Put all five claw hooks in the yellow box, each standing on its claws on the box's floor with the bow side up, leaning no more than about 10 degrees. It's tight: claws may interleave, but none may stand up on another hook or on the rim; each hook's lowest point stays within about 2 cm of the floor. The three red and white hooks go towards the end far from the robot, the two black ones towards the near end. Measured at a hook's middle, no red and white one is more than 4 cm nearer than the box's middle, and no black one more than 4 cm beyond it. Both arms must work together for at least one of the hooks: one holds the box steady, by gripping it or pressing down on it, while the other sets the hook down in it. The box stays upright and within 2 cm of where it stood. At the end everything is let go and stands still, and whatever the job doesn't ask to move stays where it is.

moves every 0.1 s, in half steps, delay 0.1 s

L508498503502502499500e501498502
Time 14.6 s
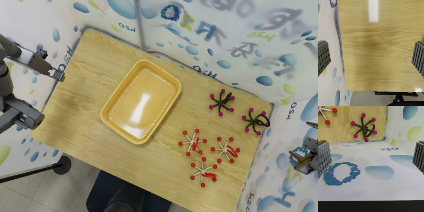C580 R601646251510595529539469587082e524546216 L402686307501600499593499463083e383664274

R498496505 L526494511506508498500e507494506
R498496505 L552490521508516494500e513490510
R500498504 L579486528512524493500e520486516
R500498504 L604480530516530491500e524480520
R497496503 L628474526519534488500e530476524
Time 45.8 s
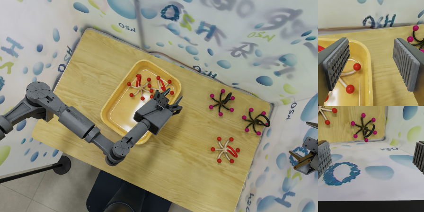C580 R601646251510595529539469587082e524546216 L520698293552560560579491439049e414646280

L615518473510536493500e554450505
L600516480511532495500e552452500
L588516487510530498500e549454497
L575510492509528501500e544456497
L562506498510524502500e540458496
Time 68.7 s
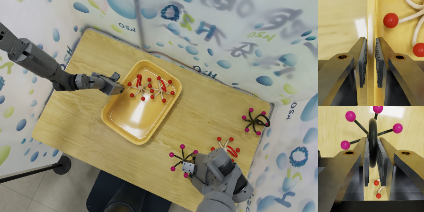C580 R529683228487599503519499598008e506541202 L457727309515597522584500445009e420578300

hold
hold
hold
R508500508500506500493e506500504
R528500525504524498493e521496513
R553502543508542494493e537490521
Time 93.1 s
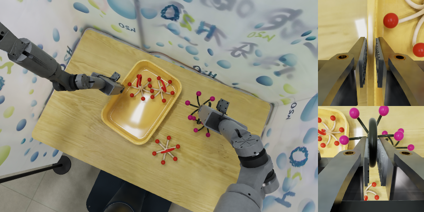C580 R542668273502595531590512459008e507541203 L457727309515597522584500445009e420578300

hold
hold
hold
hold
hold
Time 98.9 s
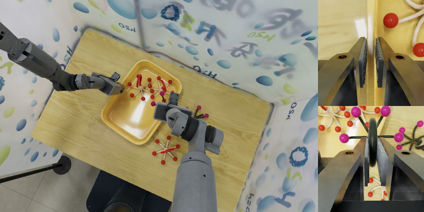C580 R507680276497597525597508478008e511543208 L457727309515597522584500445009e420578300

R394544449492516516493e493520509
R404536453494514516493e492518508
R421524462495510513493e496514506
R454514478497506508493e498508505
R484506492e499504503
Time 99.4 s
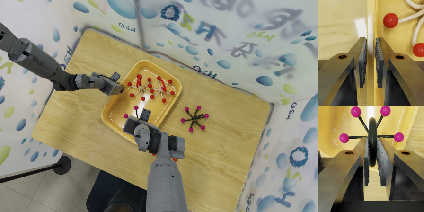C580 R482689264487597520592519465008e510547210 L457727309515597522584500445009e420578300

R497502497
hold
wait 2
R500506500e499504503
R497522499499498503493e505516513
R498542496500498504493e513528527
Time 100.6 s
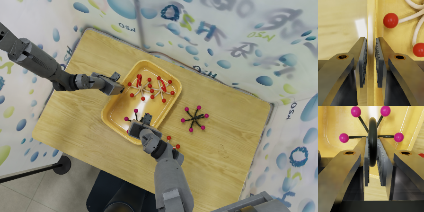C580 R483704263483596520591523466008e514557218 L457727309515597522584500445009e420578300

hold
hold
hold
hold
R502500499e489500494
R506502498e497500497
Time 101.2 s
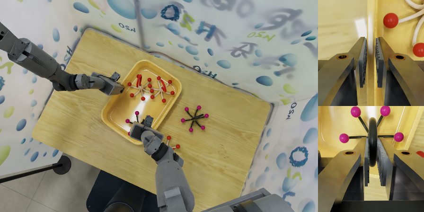C580 R484705262483597520591523465008e514558219 L457727309515597522584500445009e420578300

R506502498e506500504
Re503500503
hold
hold
hold
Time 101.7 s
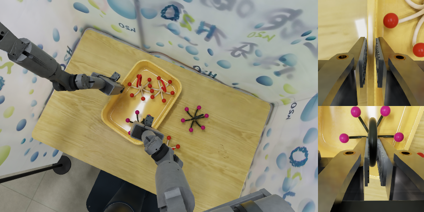C580 R484705262483596520591523466008e514558219 L457727309515597522584500445009e420578300

hold
R504500498e486500493
R507502495e497500497
R507502495e509500505
R503502497e506500504
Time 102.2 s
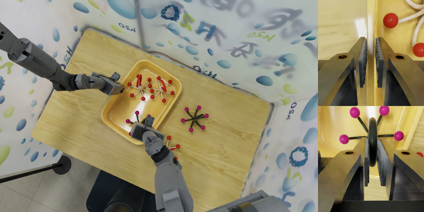C580 R485705261483596520591523466008e514558219 L457727309515597522584500445009e420578300

hold
hold
hold
hold
R500500500499500498540e482500488
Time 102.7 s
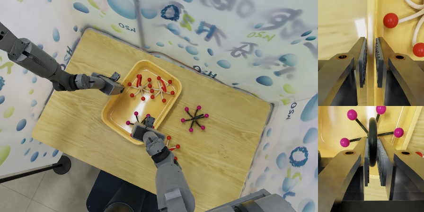C580 R485705261483596520591523465008e515558219 L457727309515597522584500445009e420578300

R500500500499500498540e482500488
R502500504502498499540
R499500498500500500522
R501500497500500500508e482500488
hold
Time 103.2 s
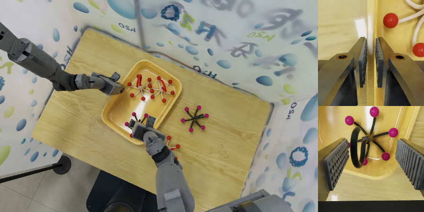C580 R486706261484597520591523465053e514558219 L457727309515597522584500445009e420578300

hold
hold
hold
hold
hold
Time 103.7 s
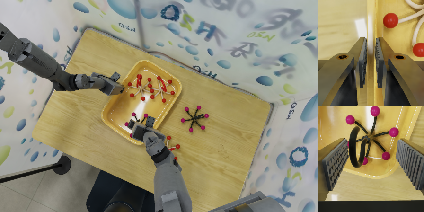C580 R486706261483596520591523466053e513558218 L457727309515597522584500445009e420578300

hold
hold
R534482529503504497500e502488495
R625430601513510490500e534456499
R732366665528518484500e581418501
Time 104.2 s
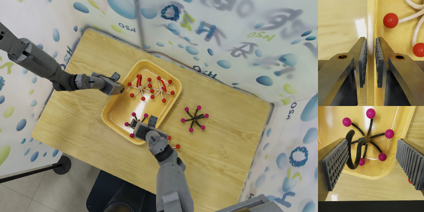C580 R492703265486597521591521464053e515556217 L457727309515597522584500445009e420578300

R660406606519516490500e558444499
R683384588518520490500e568436491
R770330595523526488500e601410477
R682384562518520490500e567442483
R638412524511516495500e553456482
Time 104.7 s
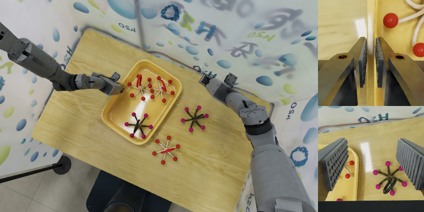C580 R551668296504590543586519452053e534537215 L457727309515597522584500445009e420578300

R629422513507514497500e551460481
R572458506506510498500e528480490
R507492501
hold
hold
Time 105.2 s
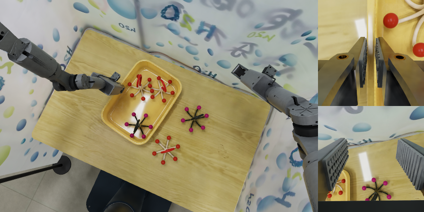C580 R569656299509588547582520446053e542531212 L457727309515597522584500445009e420578300

hold
L498500501500500500532
L500500500500500500532
L500500500500500500527
L500500500500500500508
hold
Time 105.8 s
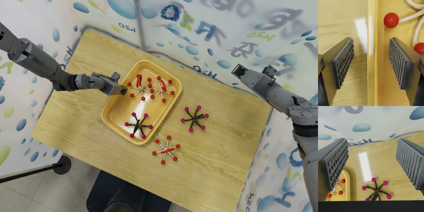C580 R569656299509588547582520446053e542531212 L456727309515597522584500445040e420578300

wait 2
L500488500
L500476500
L501470502
L501470502
L501472502
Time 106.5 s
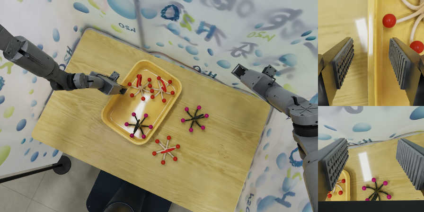C580 R569656299509588547582520446053e542531212 L456723309514597522583500445040e420574299

L501482502
L503482501500500500508
L500474500500500500508
L501470502500500500506
L501472502
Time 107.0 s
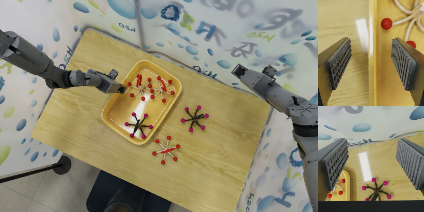C580 R569656299509588547582520446053e542531212 L456717309514597522583500445046e420568297

L501472502
L501472502
L501472502
L501472502
L501472502
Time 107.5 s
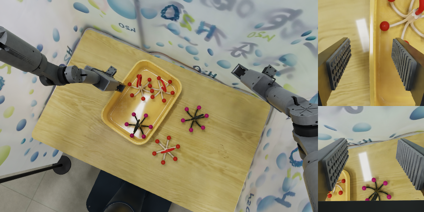C580 R569656299509588547582520446053e542531212 L456710309514597521584500445046e420560295

L501470502
L501470502
L503472501
L503472501
L501480502
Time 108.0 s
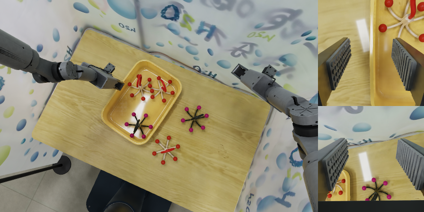C580 R569656299509588547582520446053e542531212 L456702309514597521584500445046e420553292

L501492502
hold
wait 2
L508502494502506499500e501504502
L536506476504516498500e511512500
L568510450504528498500e526522494
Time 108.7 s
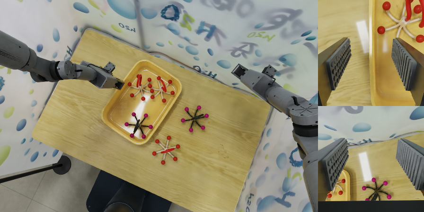C580 R569656299509588547582520446053e542531212 L458700308515596522582500442046e421552290

L595512421505540496500e537532491
L611514392505546496500e545542488
L615512365505550496500e549548483
L612506342503552492500e551552481
L599502333500550494500e546556481
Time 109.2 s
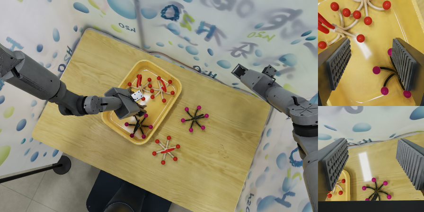C580 R569656299509588547582520446053e542531212 L485702282528594519552502414046e431561287

L581494331498546496500e543556480
L563488341498540494500e537552480
L546484361496532495500e530544483
L528486397497524497500e521534487
L516490439497514499500e513520490
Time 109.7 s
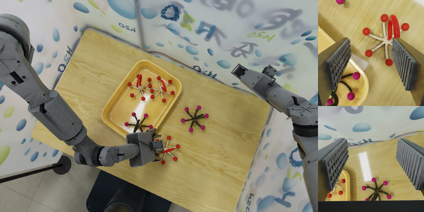C580 R569656299509588547582520446053e542531212 L503700243537593506516501401046e441574283

L504496474e505508496
L502500495
hold
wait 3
L502512499
L506522500
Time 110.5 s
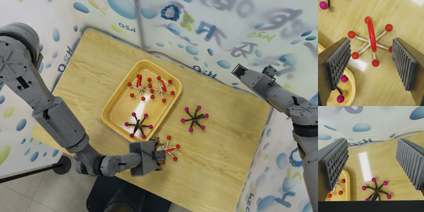C580 R569656299509588547582520446053e542531212 L505699238537593504512500401046e443577282

L506526500
L506526500e502536504
L508526499e500538504
L508528499
L506528500
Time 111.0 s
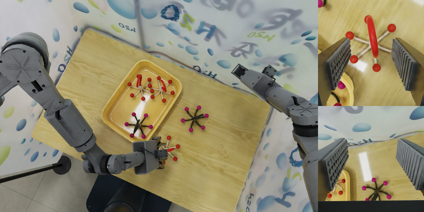C580 R569656299509588547582520446053e542531212 L507706238537593504512500401046e443584282

L506522500
L506522500
L509524501
L504516500e497526503
L500504500500500500460e495518504
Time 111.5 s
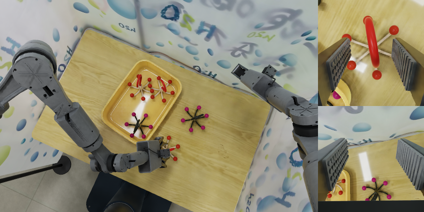C580 R569656299509588547582520446053e542531212 L509712238537593505512500401046e444590281

L501500497499500498460
L502500499500500500466
L500502500500498500486
L500500500500500500493
L500498500500500500493
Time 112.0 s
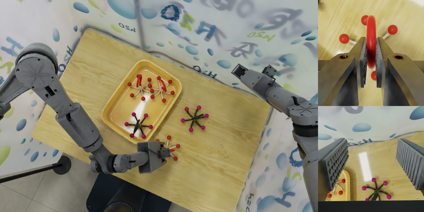C580 R569656299509588547582520446053e542531212 L509713238537593504512500401008e444592282

L501500502500500500493
L500490500
L500476500
L500474500
L500472500
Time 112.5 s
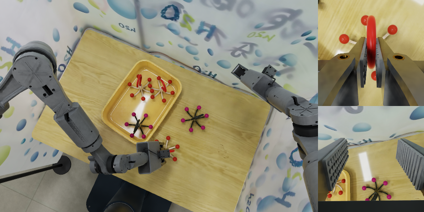C580 R569656299509588547582520446053e542531212 L509711237537593504512499401008e444590282

L501472502
L503472501e492488508
L500472500e492490508
L501472497
L501474497
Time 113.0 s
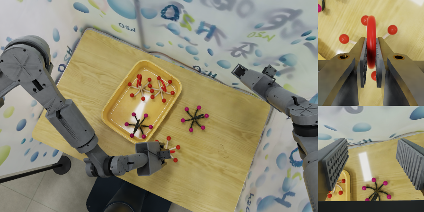C580 R569656299509588547582520446053e542531212 L509703237536593503511499401008e443584283

L501472502
L501472502
L502472499
L500472500e492488506
L501472502e490490508
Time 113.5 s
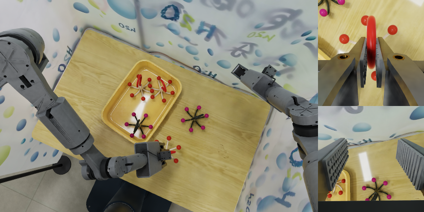C580 R569656299509588547582520446053e542531212 L509696237537593504512500401008e442578282

L501472497
L499472498
L500472500
L501472502
L503472501
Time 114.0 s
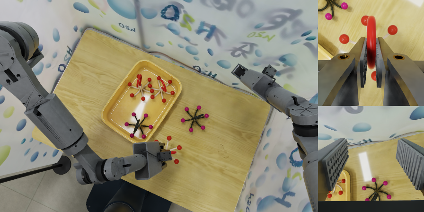C580 R569656299509588547582520446053e542531212 L509689237537593504512499401008e440573283

L502472499e492490506
L500480500e492500508
L499492498
hold
hold
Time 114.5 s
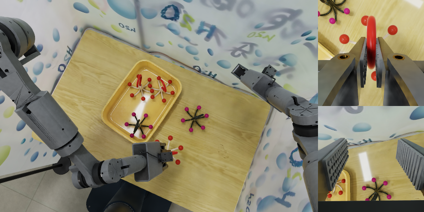C580 R569656299509588547582520446053e542531212 L509683237537593504511500401008e439571284

hold
L502498499e499506503
L507492497501500497493e496522510
L515482494500500494493e489540520
L521472498499500492493e482560529
L522462506498498490493e475576532
L519456525498492490493e466590534
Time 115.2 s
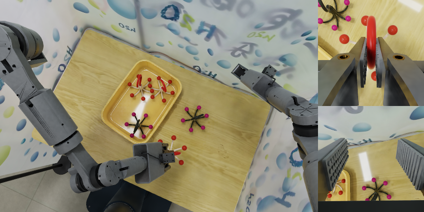C580 R569656299509588547582520446053e542531212 L512678238541591505511500401008e435581288

L513454547498486490493e459600532
L500458567499480492493e453608526
L482466590498476496493e448610520
L464478604496472500493e441608514
L444494615493468505493e438604507
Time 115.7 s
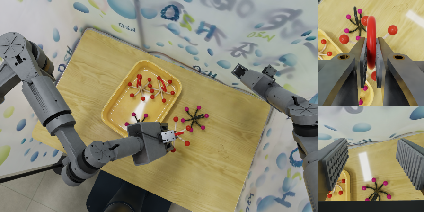C580 R569656299509588547582520446053e542531212 L512667256546588513527500404008e424607295

L428508613493468509493e441594499
L420516599493470509493e444582495
L422522578494476511493e453566492
L435520558493482509493e464548491
L459514532496488506493e478528494
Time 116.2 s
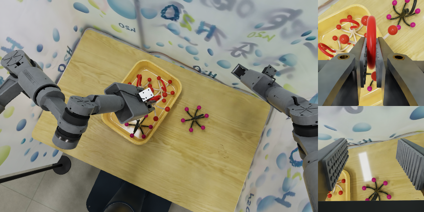C580 R569656299509588547582520446053e542531212 L494669283534592520551500414008e410628295

L483506511e492510497
L496502502
hold
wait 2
L498514501
L500526500
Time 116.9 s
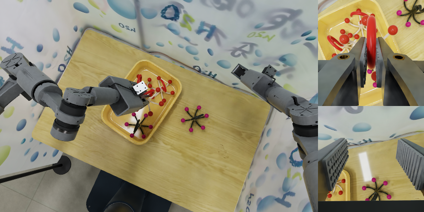C580 R569656299509588547582520446053e542531212 L490670286532593521554500416008e408631295

L498528501
L498528501
L498522501
L497522499
L498526501
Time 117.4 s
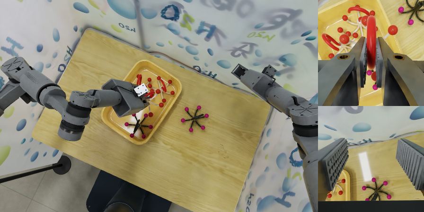C580 R569656299509588547582520446053e542531212 L490677286532593521554500416008e405635294

L498530501
L498530501
L497530499
L497528499
L498524501
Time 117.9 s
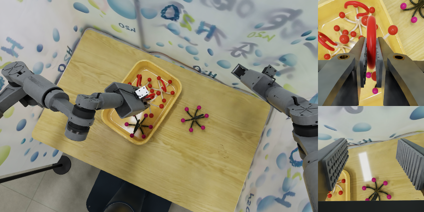C580 R569656299509588547582520446053e542531212 L490684286532593521554500416008e403639292

L498524501e490522487
L498526501e490524487
L499528498
L497530499
L497530499
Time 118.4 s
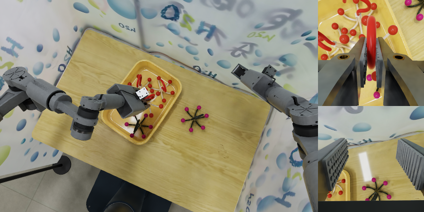C580 R569656299509588547582520446053e542531212 L490691287532593521555500416008e400643290

L497528499500502500493
L498520501
L498522501
L498526501
L497528499
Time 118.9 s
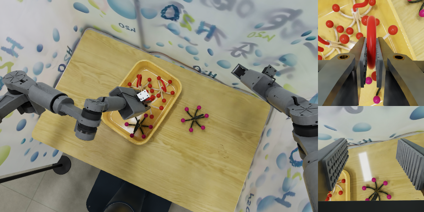C580 R569656299509588547582520446053e542531212 L490698286532592520554500416008e398646288

L497524499
L497524499
L500526500
L498528501
L498520501
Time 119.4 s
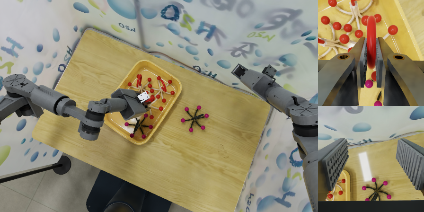C580 R569656299509588547582520446053e542531212 L490704287532592521554500416008e396649286

L498522501
L498526501
L497518499
L497514499
L500518500
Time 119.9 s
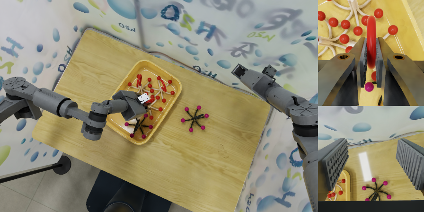C580 R569656299509588547582520446053e542531212 L489710287532593521554500416008e394651285

L500512500498500501525
L498504501498500501525
L498500501500500500522
L500500500500500500505
hold
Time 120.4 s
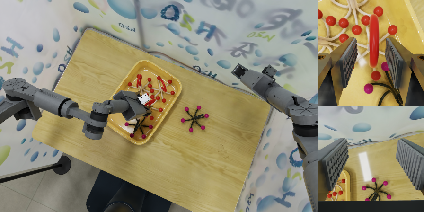C580 R569656299509588547582520446053e542531212 L489712287532593520554500416032e394652284

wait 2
L495488498500500500505
L491478495500500500505
L493474494
L493474494
L495474498500500500509
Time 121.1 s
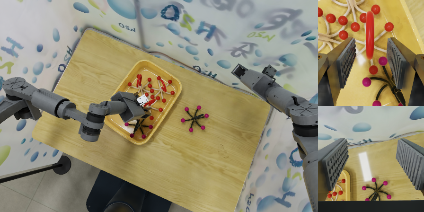C580 R569656299509588547582520446053e542531212 L488708284532593519553499415035e394651285

L497474497500500500509
L497472497500500500507
L497472497
L497472499
L499476498
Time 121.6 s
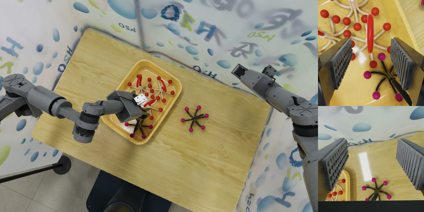C580 R569656299509588547582520446053e542531212 L487701284531593519553500415043e395649287

L500476500502500499507
L500474500502500499507
L502472499500500500506
L503470501
L503478501e509502496
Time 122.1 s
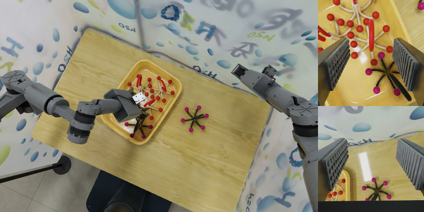C580 R569656299509588547582520446053e542531212 L486694284531593520553500415048e397646288

L500492500e503508492
hold
hold
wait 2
L512500493e507496501
L540502472498502496500e528480505
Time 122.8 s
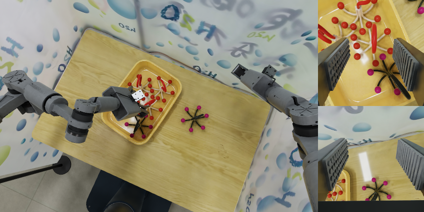C580 R569656299509588547582520446053e542531212 L486691285531593521554501416048e400645288

L573506447498506494500e554462510
L593512433498508496500e580442510
L605518425501506497500e597422505
L601524431504502498500e605408497
L591526449506498498500e603400487
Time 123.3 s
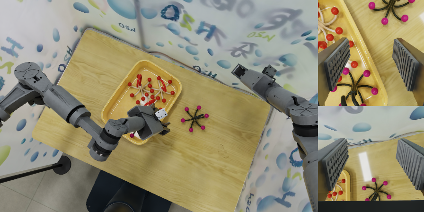C580 R569656299509588547582520446053e542531212 L509696268536592517551496414048e417631289

L585526471507494497500e597398477
L575522499511492495500e589398469
L567512520512490493500e574408464
L558502534512488493500e561424464
L546492537512490493500e543442469
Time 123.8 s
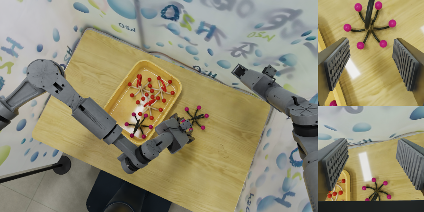C580 R569656299509588547582520446053e542531212 L530702264538589525558498419048e440607283

L525492524507496495500e525466481
L508496510e508486494
hold
hold
hold
